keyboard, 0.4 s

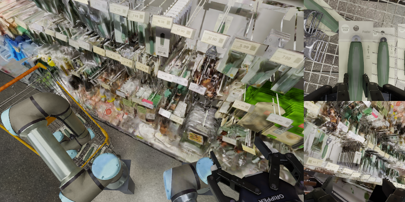R 169 317 105, -14 33 94, -95 23 -22, 88. L -582 1294 392, 4 100 3, 92 -2 -38, 26. Camera 1822, 1 83 56, 100 -1 0

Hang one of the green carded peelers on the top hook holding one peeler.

L> a14 r86 w50 i1 e3 j1 x26
